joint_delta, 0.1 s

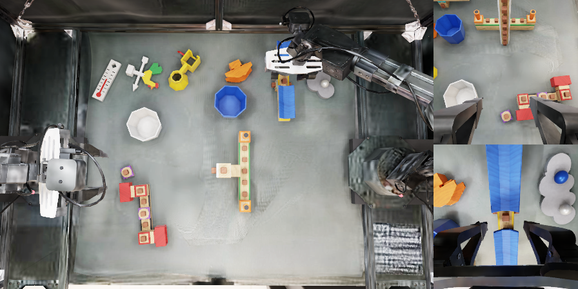R joints -43 10 16 0 62 47, 253 -185 89, 0 0 -100, 0 -100 0, 55. L joints -5 -48 39 4 63 -6, -6 236 270, 0 -58 -81, -100 0 0, 55. Camera -8 10 864, 10 -1 -100, 1 -100 1

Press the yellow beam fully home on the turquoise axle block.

R498527512500465495501 L500500500500500500501
